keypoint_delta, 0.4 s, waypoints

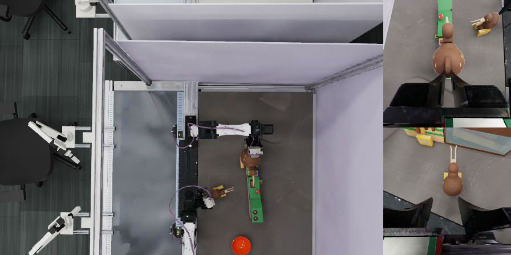R 51 1932 -360, 77 53 34, 37 6 -93, 70. L 297 1840 -97, 6 55 -83, -100 0 -7, 13. Camera 2009, -3 100 2, 100 3 0

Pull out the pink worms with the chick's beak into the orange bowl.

R504503492513496494509488483 L500500500513500501487500499
